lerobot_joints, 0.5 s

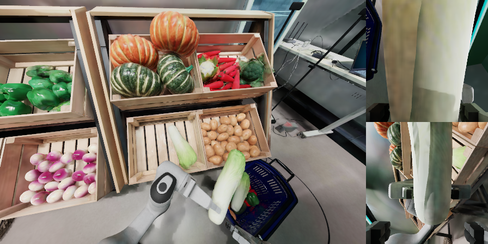R joints 29 -42 -22 -142 79 115 21, 382 -78 612, 16 99 -1, 19 -5 -98, 78. L joints -23 -19 14 -125 -85 93 73, 422 -7 607, -15 -99 -2, -19 1 98, 74. Camera 357 120 1160, 58 25 -78, 43 -90 2
{"right_j1.pos": 29.1, "right_j2.pos": -42.4, "right_j3.pos": -22.1, "right_j4.pos": -142.0, "right_j5.pos": 79.4, "right_j6.pos": 114.7, "right_j7.pos": 21.4, "right_grip.pos": 100, "left_j1.pos": -23.2, "left_j2.pos": -18.7, "left_j3.pos": 14.4, "left_j4.pos": -125.3, "left_j5.pos": -84.5, "left_j6.pos": 92.5, "left_j7.pos": 72.7, "left_grip.pos": 94}

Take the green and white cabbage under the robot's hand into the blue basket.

{"right_j1.pos": 29.5, "right_j2.pos": -41.7, "right_j3.pos": -22.1, "right_j4.pos": -141.3, "right_j5.pos": 80.2, "right_j6.pos": 115.1, "right_j7.pos": 20.6, "right_grip.pos": 100, "left_j1.pos": -23.4, "left_j2.pos": -18.2, "left_j3.pos": 14.7, "left_j4.pos": -124.0, "left_j5.pos": -85.6, "left_j6.pos": 90.4, "left_j7.pos": 73.2, "left_grip.pos": 42}
